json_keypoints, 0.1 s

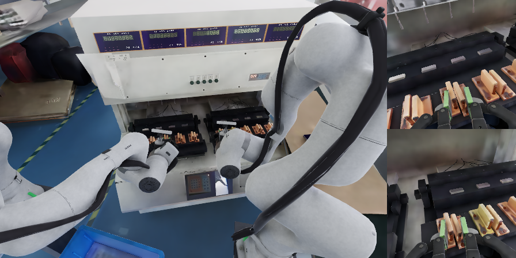R 485 -289 71, 93 11 -36, 14 -99 7, 25. L 387 -20 67, 92 13 -36, 14 -99 0, 26. Camera -229 -271 772, 71 13 -70, 18 -98 0
{"right": {"points": [374.1, -302.3, 113.8, 482.2, -266.8, 69.4, 488.7, -311.3, 72.6]}, "left": {"points": [275.8, -35.7, 110.4, 389.9, -42.5, 67.2, 383.4, 2.8, 67.4]}}

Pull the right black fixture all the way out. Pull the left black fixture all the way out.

{"right": {"points": [365.5, -305.0, 114.1, 475.3, -281.9, 70.4, 478.2, -301.7, 71.8]}, "left": {"points": [267.3, -37.6, 110.6, 379.5, -31.9, 67.2, 376.7, -12.1, 67.3]}}
